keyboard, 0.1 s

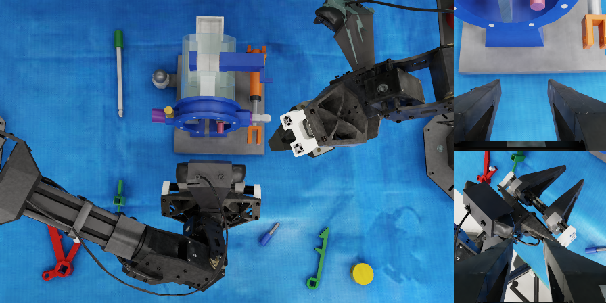R 83 539 131, -66 75 -10, 67 64 38, 20. L -4 736 129, 4 64 77, 100 -1 -4, 31. Camera 809, 2 98 21, 100 -2 0

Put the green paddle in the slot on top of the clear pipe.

R> x1 L> a13 s6 k3 x1
